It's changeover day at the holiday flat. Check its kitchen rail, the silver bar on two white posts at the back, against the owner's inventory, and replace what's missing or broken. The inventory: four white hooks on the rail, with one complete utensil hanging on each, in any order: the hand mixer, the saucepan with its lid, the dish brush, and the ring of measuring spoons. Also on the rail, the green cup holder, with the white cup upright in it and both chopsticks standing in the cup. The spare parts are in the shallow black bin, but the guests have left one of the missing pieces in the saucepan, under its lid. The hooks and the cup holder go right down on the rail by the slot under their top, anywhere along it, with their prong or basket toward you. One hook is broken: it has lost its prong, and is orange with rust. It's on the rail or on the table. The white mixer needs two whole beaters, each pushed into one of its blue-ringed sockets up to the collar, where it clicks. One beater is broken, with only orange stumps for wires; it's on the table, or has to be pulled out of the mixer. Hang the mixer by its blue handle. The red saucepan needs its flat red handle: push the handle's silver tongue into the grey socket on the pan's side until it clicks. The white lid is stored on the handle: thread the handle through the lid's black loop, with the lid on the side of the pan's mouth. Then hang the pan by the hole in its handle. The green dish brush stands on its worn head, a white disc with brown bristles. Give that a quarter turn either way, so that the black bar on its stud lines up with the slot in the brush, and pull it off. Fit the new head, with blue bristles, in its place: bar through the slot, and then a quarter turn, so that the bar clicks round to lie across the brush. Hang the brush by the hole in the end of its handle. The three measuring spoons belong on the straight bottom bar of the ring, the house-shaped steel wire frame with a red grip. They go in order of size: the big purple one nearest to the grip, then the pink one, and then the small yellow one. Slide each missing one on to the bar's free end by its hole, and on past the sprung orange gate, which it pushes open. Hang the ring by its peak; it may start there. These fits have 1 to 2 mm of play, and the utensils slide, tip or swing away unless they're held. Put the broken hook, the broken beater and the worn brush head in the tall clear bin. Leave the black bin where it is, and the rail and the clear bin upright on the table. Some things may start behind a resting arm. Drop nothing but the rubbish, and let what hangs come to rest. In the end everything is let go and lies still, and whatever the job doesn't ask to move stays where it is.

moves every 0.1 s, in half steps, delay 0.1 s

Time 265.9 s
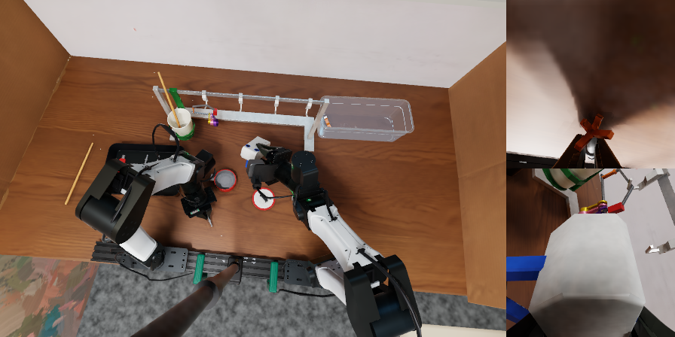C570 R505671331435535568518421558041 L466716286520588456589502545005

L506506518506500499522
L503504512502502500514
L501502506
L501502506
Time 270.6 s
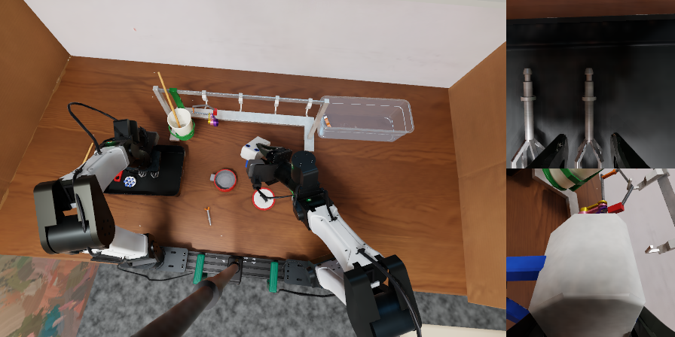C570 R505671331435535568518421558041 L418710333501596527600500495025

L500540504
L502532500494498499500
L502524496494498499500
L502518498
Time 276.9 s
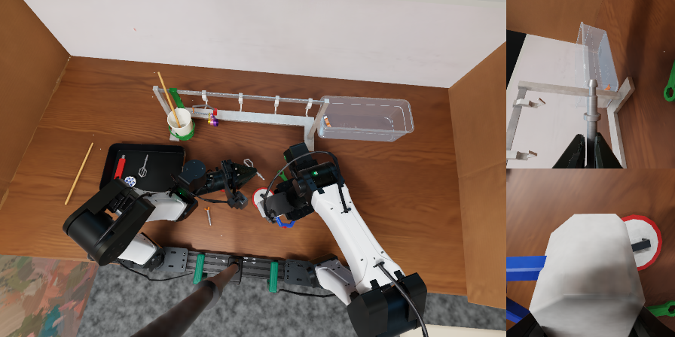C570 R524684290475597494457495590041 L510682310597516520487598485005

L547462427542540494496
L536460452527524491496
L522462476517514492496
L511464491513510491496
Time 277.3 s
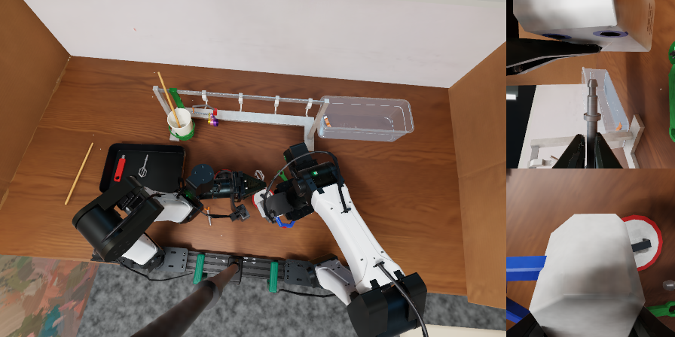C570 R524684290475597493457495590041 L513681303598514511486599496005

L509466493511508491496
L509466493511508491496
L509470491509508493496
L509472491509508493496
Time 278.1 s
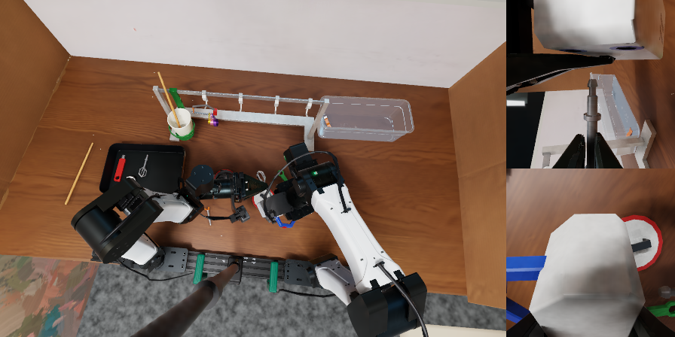C570 R524684290475597493457495590041 L515677302599510508490599501005

L502492502
hold
L500504502
hold
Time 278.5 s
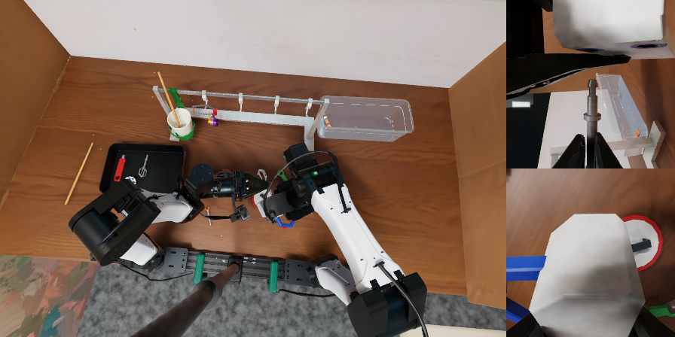C570 R524684290475597493457495590041 L515677302599510508490599501005

hold
hold
hold
L501502494500502498496
L505504486
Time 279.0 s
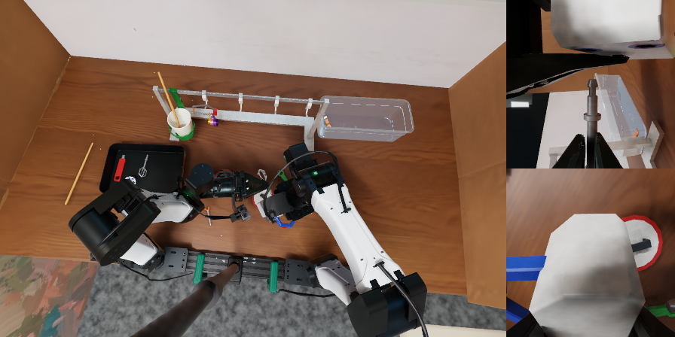C570 R524684290475597493457495590041 L515676301599509507491600502005

L503506486
L499514492
L496516496
L496516498
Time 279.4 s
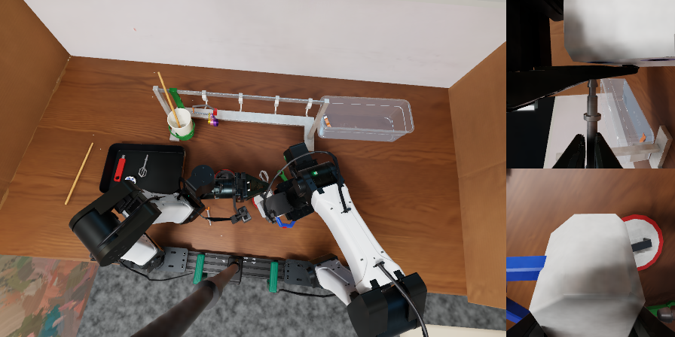C570 R524684290476597493457495590041 L516675300600508506492600504005

L496516498
L496516498
L496518498
L496518496
L496516496494500503496
L496510498
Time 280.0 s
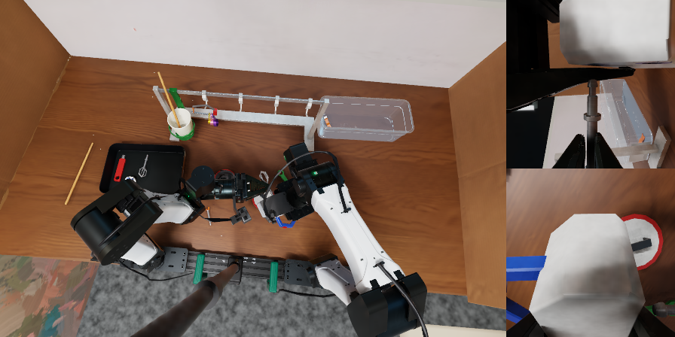C570 R524684290476597493457495590041 L516676300599508506492600503005

L498506500
L498504500
hold
hold
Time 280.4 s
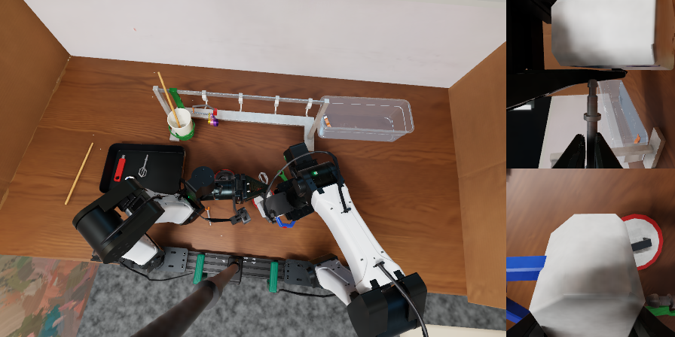C570 R524684290476597493457495590041 L515677300599509506491600501005

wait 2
L500498498
L501496492
L501496494
L503494494
L502492496
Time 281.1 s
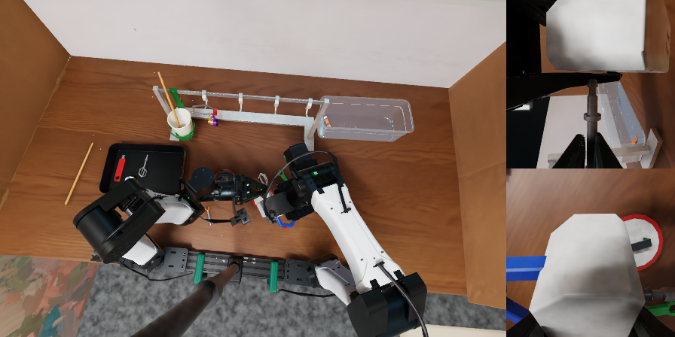C570 R524684290475597493457495590041 L515678299599509506491600501005

L502492498
L502492496
L502492498
L502492498
L502492498
L502492498
L500492500
L500494500
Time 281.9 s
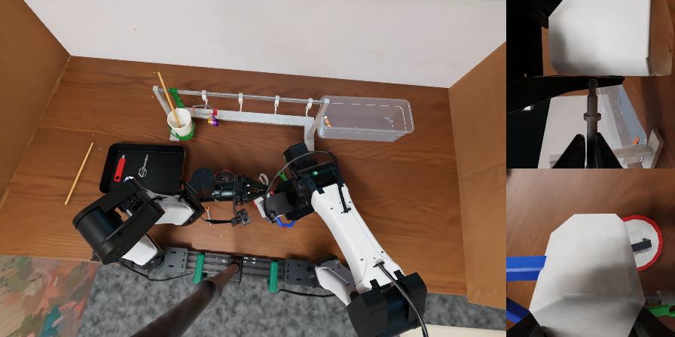C570 R524684290475597493457495590041 L516677299599509506491600501005

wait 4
L502500500
L502500498
L502500496
L503498494
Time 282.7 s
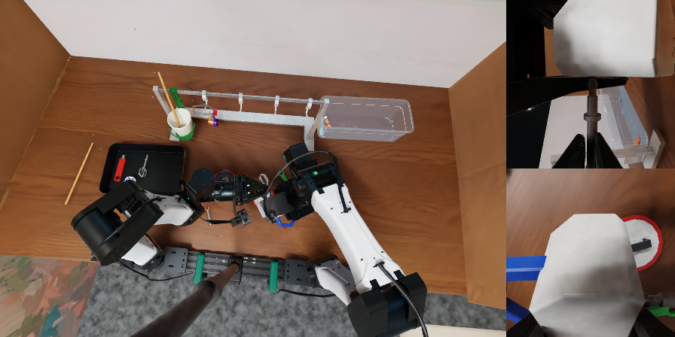C570 R524684290475597493457495590041 L516677298599509506491600501005

L503498494
L501500494
L501502494
L501502492
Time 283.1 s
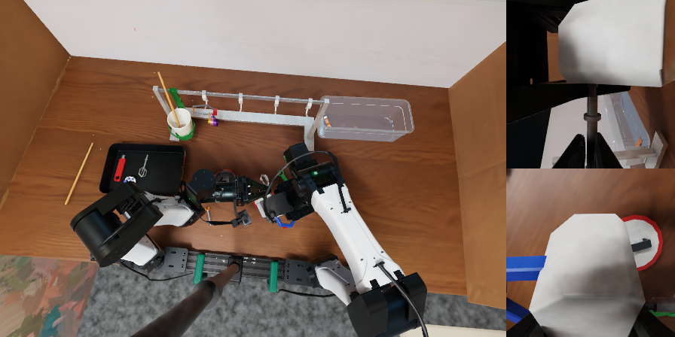C570 R524684290475597493457495590041 L516676298599508506492600502005

L505502486
L508502479
L512504475
L511502471
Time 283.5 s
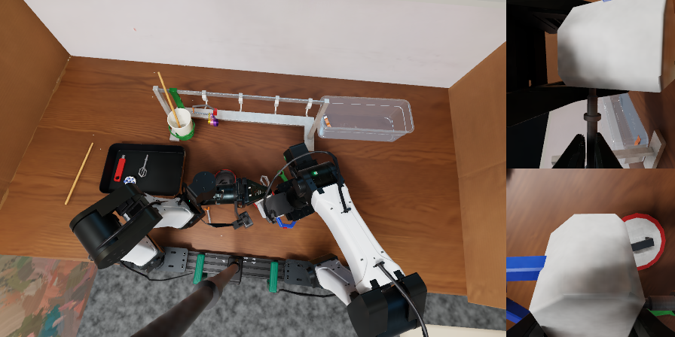C570 R524684289476597493457496590041 L518677295599509506491600501005

L506502481
L501502492
L501502494
L501502494
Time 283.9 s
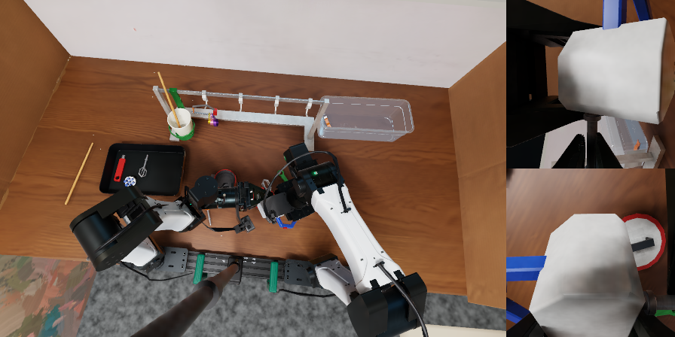C570 R524684289476597493457496590041 L518677294599509507491600501005

L501502494
L501502492
L501502494
L501502494
L501502494
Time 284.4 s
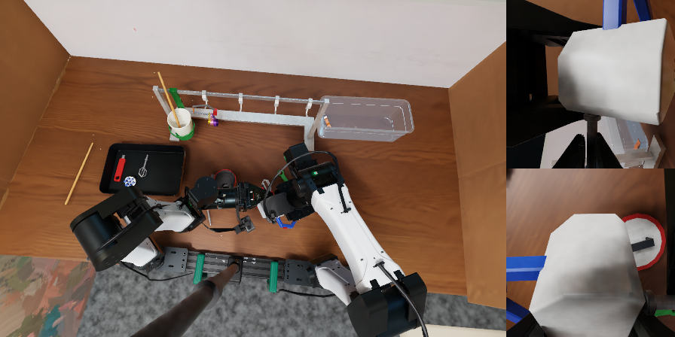C570 R524684289476597493457496590041 L518677294599509508491600502005

L501502494
L502502496
hold
hold
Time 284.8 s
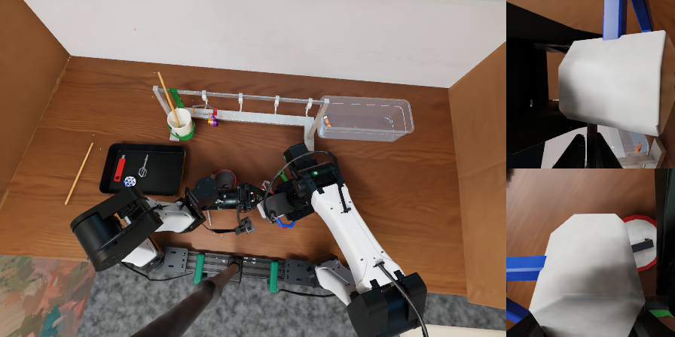C570 R524684289476597493457496590041 L518677293599509507491600502005

hold
L500502502500500500514
L500502502500500500514
L500502502500500500510
R506502499 L500504504
R506502501 L500504504
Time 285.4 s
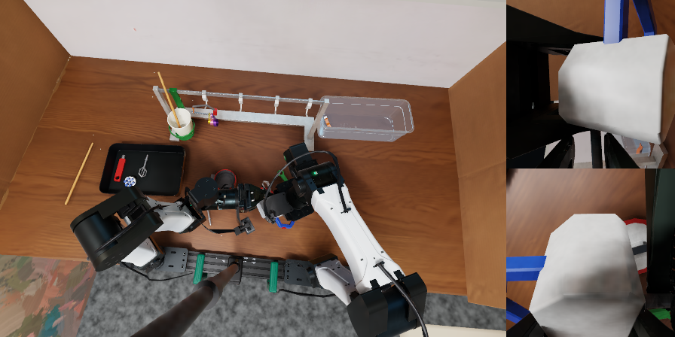C570 R523684289474596493457495590041 L518677293599508506492600502018

R506502501 L498502504
R506502499
R506502499
R506502501 L484500505
R506502501 L467502507498498502500
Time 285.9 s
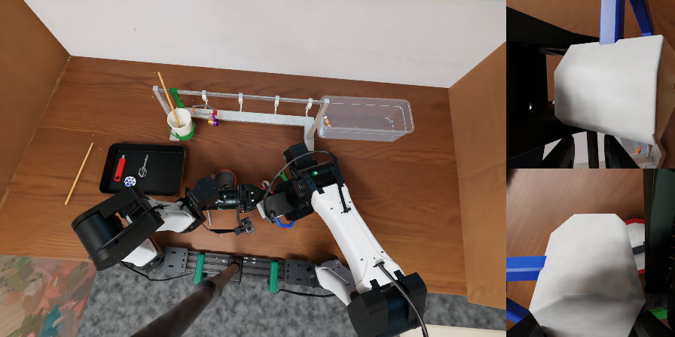C570 R523684289474596493457495590041 L518677293599508506492600502018

R504502500 L438500508496496502500
R504502500 L420492505494494503500
L400492529474476504500
L390496552457458508500
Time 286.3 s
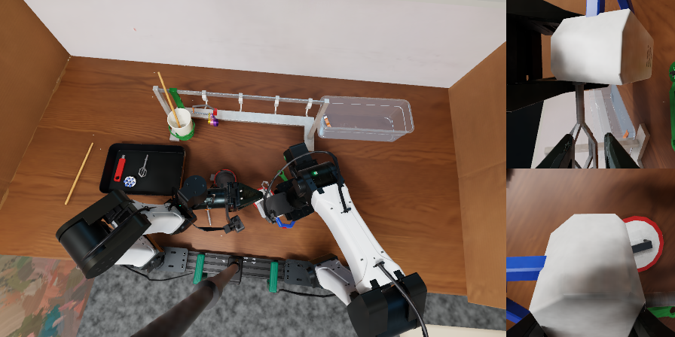C570 R524684289475597493457495590041 L506679296598514512487599493018

L376500566438440504500
L370500566433428496500
L364498567431420490500
L362494569433414488500
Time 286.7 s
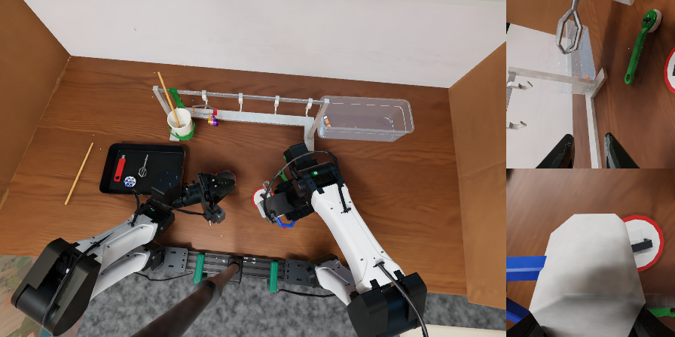C570 R524684289475597493457495590041 L484681306588529539492588453018

L359500565433412488500
L359504563433410490500
L357500565437410490500
L355502566439410492500
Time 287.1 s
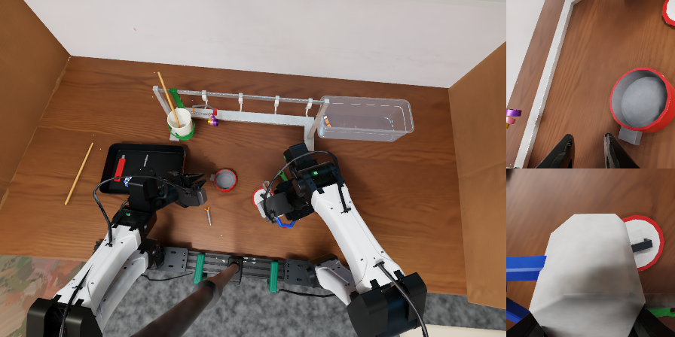C570 R524684289475597493457495590041 L461688314563551558525558422018

L355502564439410494500
L353506562437410496500
L353504558440408498500
L351502556440404500500
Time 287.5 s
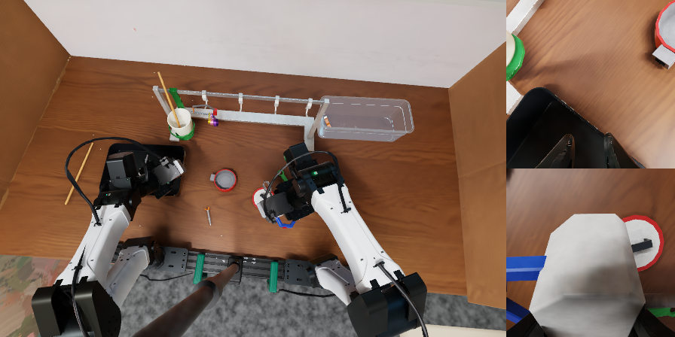C570 R524684289475597493457495590041 L438692322536575555564523427018

L356502550442400499500
L359502543442396499500
L373506534448396501500
L382510531452398502500
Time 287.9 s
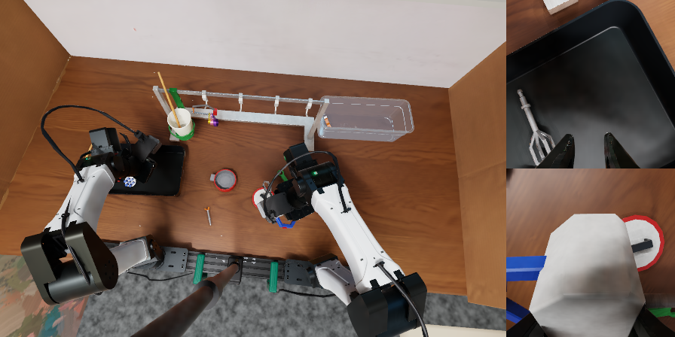C570 R524684289475597493457496590041 L418695328515592536593500462018

L416522524470424505500
L442532523487450507500
L467518515497474506500
L479504508498486504500
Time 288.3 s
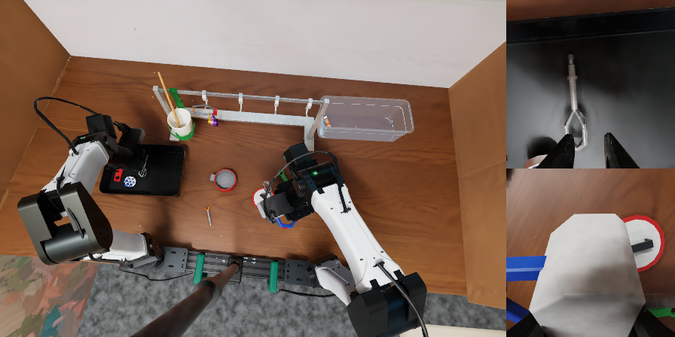C570 R524684289475597493457496590041 L410701332505597525600497492018

L482494506500492504500
L484492505501494506500
L484492505503496506500
L484490505503496506500
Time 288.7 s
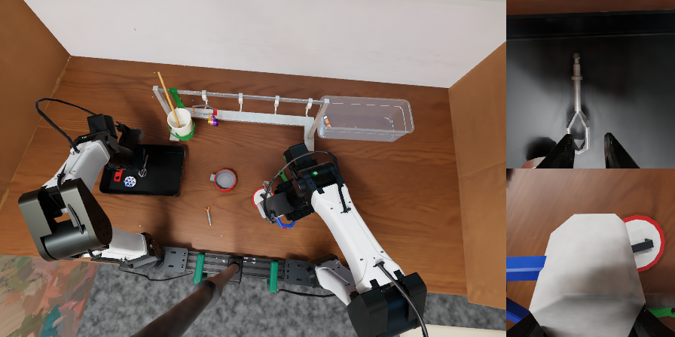C570 R524684289475597493457496590041 L409702331504597524600497494018

L486490505
L491490507
L495492507
L496494504
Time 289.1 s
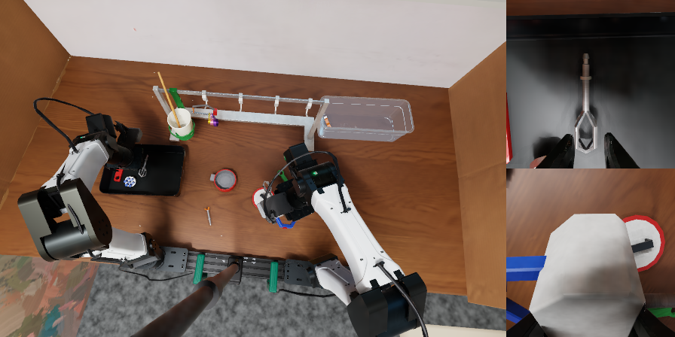C570 R524684289475597493457496590041 L408701332502597525600499495018

L498496502
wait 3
L503528490496500498508
L506558479492500497508
L508582477490502497500
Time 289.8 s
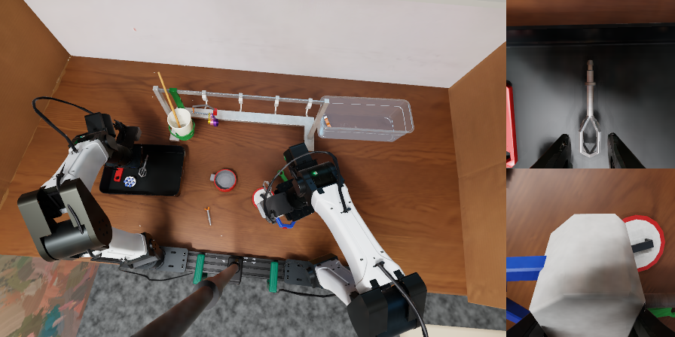C570 R524684289475597493457496590041 L407701335500596529600501496025

L513600469483502494500
L518584472486502495500
L522566476487504495500
L513544489492502497500
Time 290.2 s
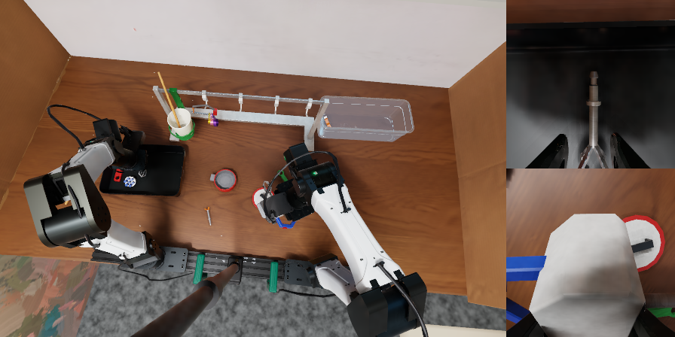C570 R524684289475597493457496590041 L406711335501596527600500496025

L502534502496500498500
L504526498
L507520493
L509514491
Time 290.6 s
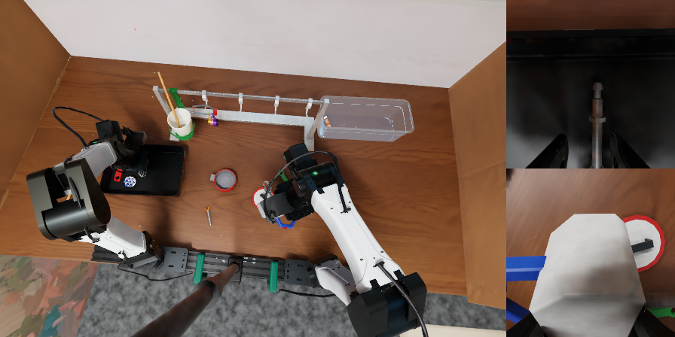C570 R524684289475597493457496590041 L406714336501596527600500496025

L509514491
L509514491
L509514491
L507514491
L505512491
L505508493
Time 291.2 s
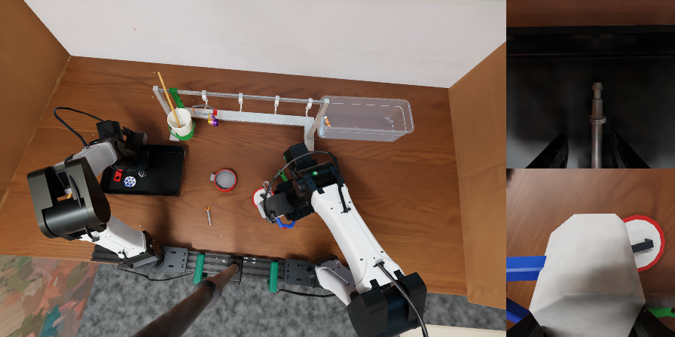C570 R524684289475597493457496590041 L406715336501597526600500496025

L505506491
L505506493
L503506494
L503506494
L503506494
L503506494
L503506494
L503506494
L503506494
L503506494
L503506494498500498475
L503506494498500498475
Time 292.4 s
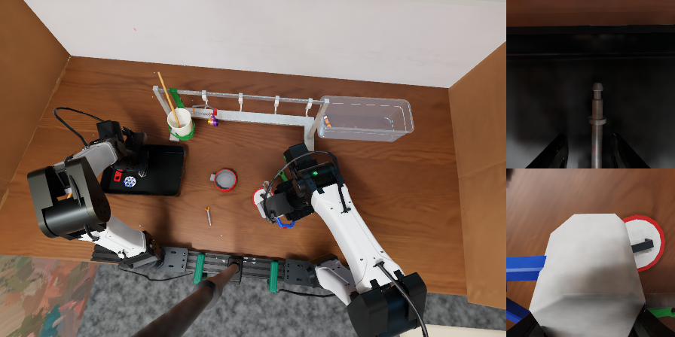C570 R524684289475597493457496590041 L407715336503596526600498495007

L497506492498500500494
L495504492
L497504492
L497504492
L497504492
L495504492
L495504492
L497504492
L497504492
L497504492
L495504492
L495504492
L497506492
L497504492
L497504492
L497506492
L497506492
L492460505504498504496
L488416517511498505496
L501380516517510506496
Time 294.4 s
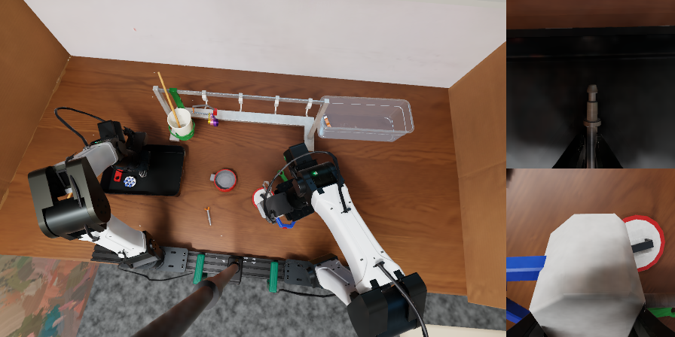C570 R524684289475597493457496590041 L408714332504598521600497496005

L511348533531520507496
L556374517549556508496
L602414491557588507496
L639446461557614507496
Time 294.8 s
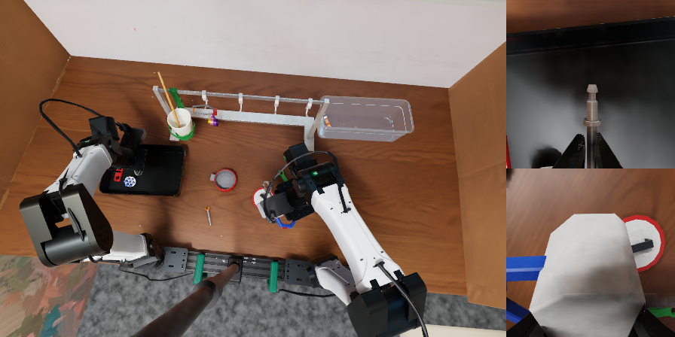C570 R524684289475597493457496590041 L415699331505593537597504477005

L650454454557626509496
L653448464567630508496
L657446465571630507496
L663448463573628505496
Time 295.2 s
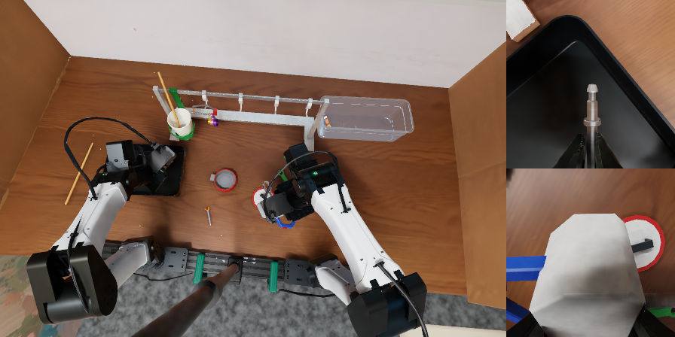C570 R524684289475597493457496590041 L438696322529581551565522427005

L665446461575624503496
L667446460576620501496
L669448458578618499496
L671448458582614496496
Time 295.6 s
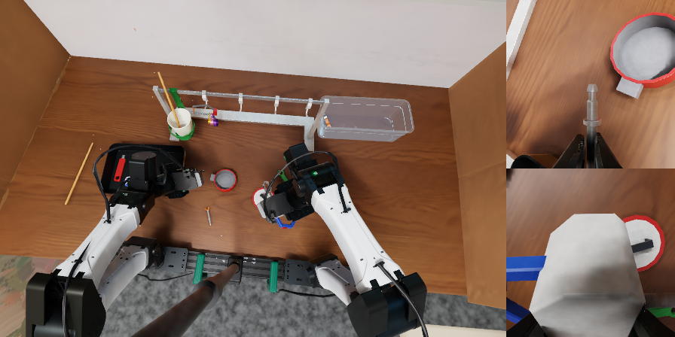C570 R524684289475597493457496590041 L465691317561561550512555418005

L668452454582610496496
L666458450580606497496
L664460451580606495496
L644458452574592493496
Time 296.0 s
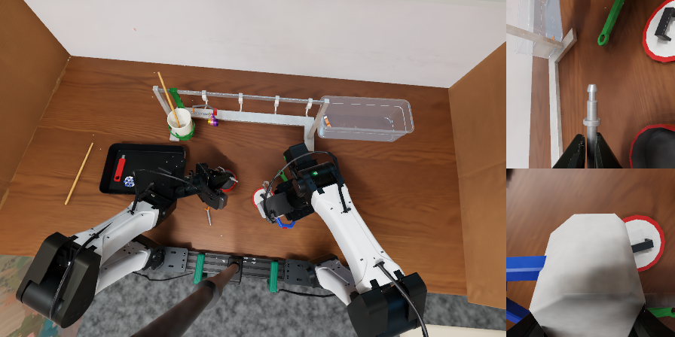C570 R524684289475597493457496590041 L492689309585544528474583450005

L633442460571582489496
L596442457553556487496
L568450456537534489496
L538456472523518490496
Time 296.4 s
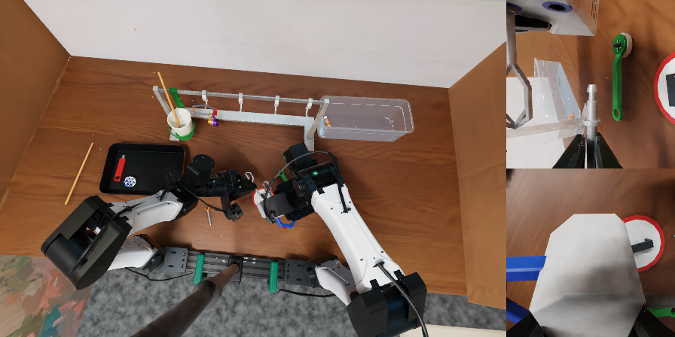C570 R524684289475597493457496590041 L508687301592538508464592483005

L521464492515508491496
L511464507511502491496
L509468505509502493496
L508470503507504493496
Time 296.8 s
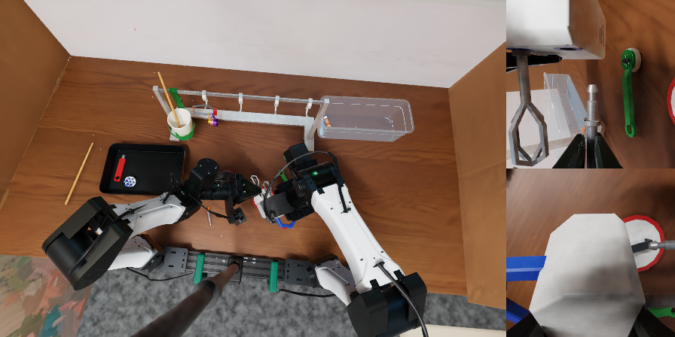C570 R524684289475597493457496590041 L510686300593536507465593487005

L508470503507504493496
L508470503507504493496
L508470503507504493496
L508474503506504495496
L506482501
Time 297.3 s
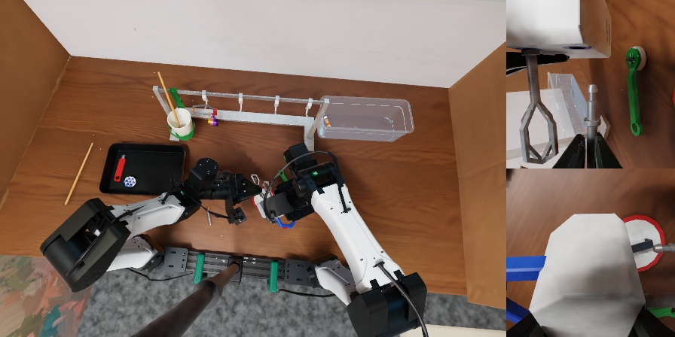C570 R524684289475597493457496590041 L510684300593535507466593489005

L504490502
L502496500
hold
hold
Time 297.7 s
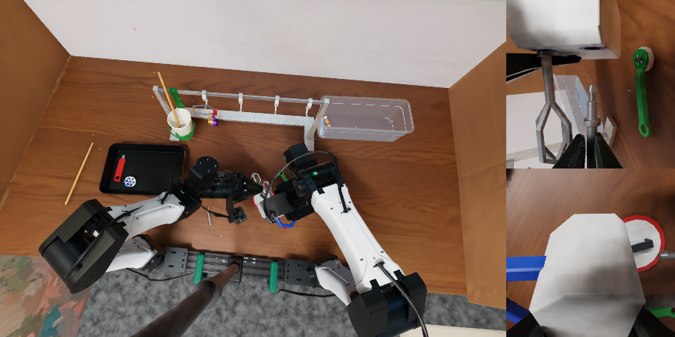C570 R524684289475597493457496590041 L511682300594534507467594491005

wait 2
L501502494
L505504487498500498496
L504504482
L502510482496500498496
L497516486494498503496
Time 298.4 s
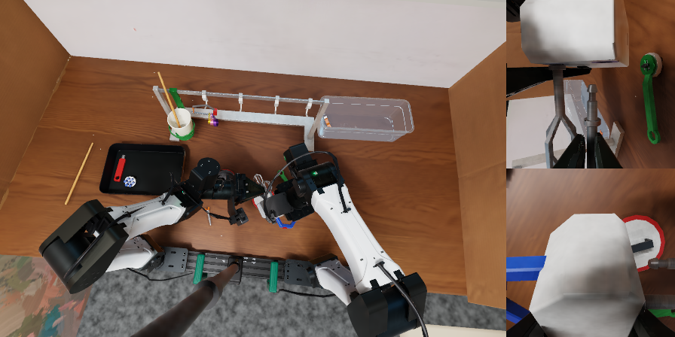C570 R524684289475597493457496590041 L513680298595531505469595494005

L491522491492496505496
L489524493492496505496
L489524493492496505496
L489524493492496505496
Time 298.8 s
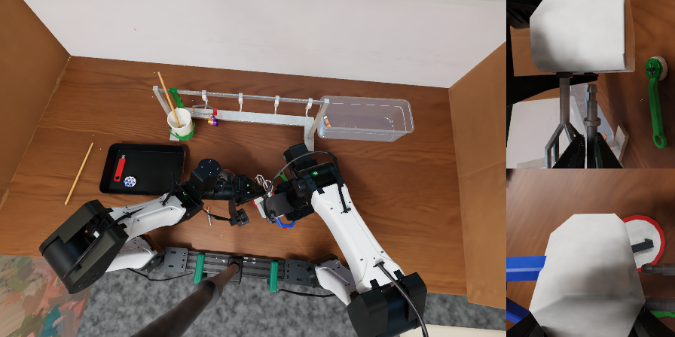C570 R524684289475597493457496590041 L513680298595531504470595494005

L489524495492496505496
L492520497494496505496
L494514499496496502496
L496510500
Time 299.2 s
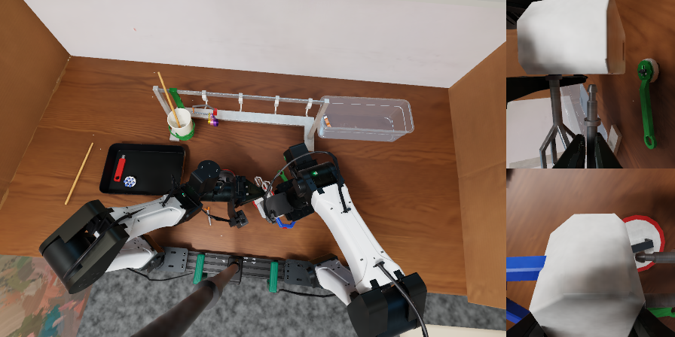C570 R524684289475597493457496590041 L512682297595532505468594491005

L498506500
hold
hold
hold
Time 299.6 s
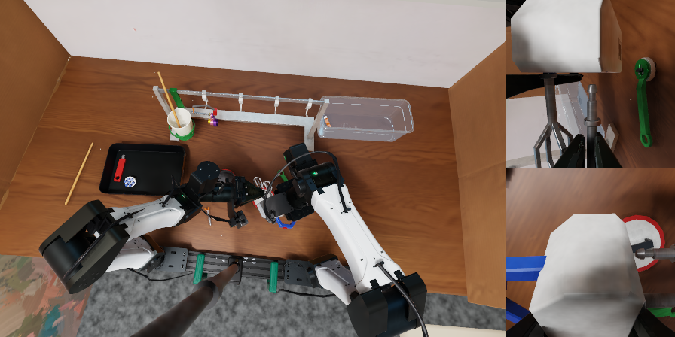C570 R524684289475597493457496590041 L512683297594532506468594490005

hold
L502504496
L503504492
L501504492
L500504498
L500500502
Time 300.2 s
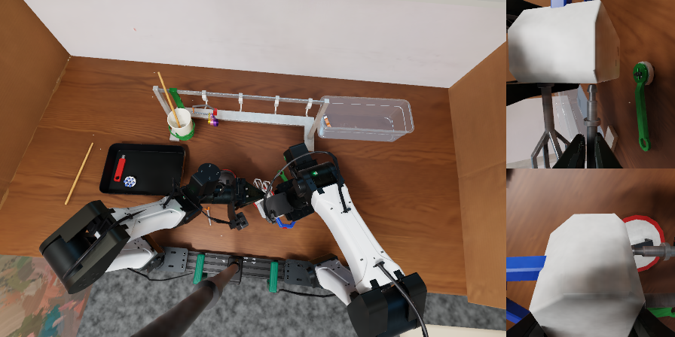C570 R524684289475597493457496590041 L512683296594533505468594491005

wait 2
L502500498
hold
L504500496
L502500496
L501500494
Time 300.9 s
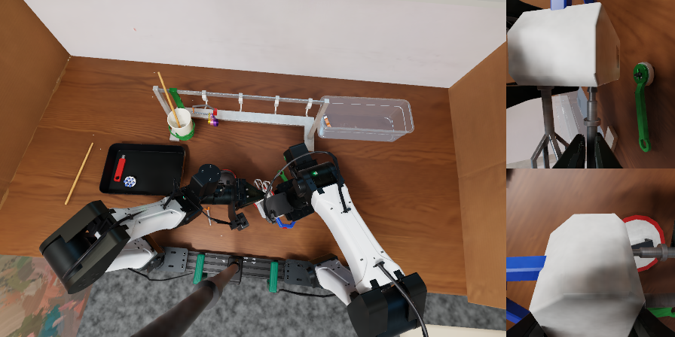C570 R524684289475597493457496590041 L512683295594532505468594491005

L501500494
L503500494
L503498492
L506498483
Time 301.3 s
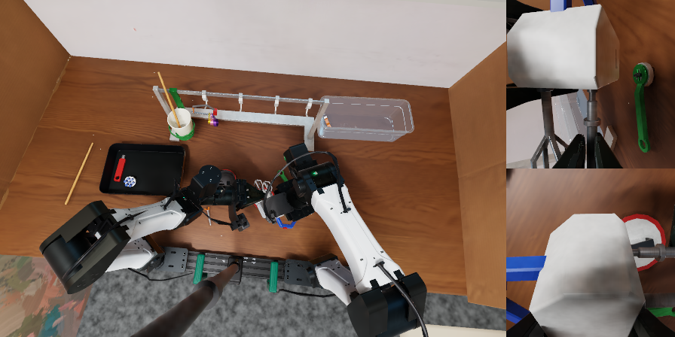C570 R524684289476597493457496590041 L513683295594533506468594490005

L508500477
R496498502 L511498471
R494496505 L511498467
R492494505 L509496469498506500496
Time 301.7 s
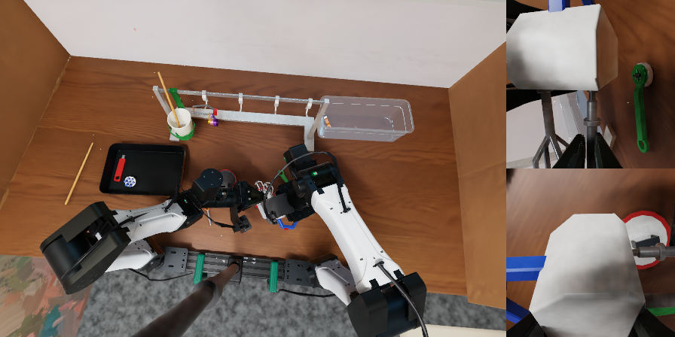C570 R525685288478597492457498590041 L514684294594533510468594490005

R488494505501500508490 L507496471498510498496
R488494505501500508490 L507496471496512498496
R488494505501500508490 L507496471496512498496
R488494505501500508490 L507496471498512498496
